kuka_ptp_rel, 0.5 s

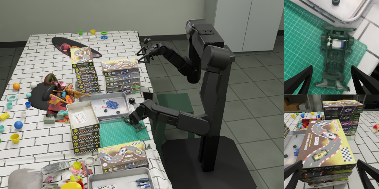R joints 3 8 -6 -137 -10 -2 65, 366 -241 236, 93 0 -36, 0 -100 -2, 99. L joints 17 -27 -16 94 38 -33 -74, 426 184 48, 33 -38 -86, -77 -63 -1, 71. Camera 545 1630 1222, -9 -82 -56, -99 11 0

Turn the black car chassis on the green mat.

R: GRIP(99.2)
L: PTP_REL {A1 3.21, A2 -3.01, A3 -6.09, A4 -2.20, A5 2.58, A6 -2.24, A7 1.96}
L: GRIP(72.1)
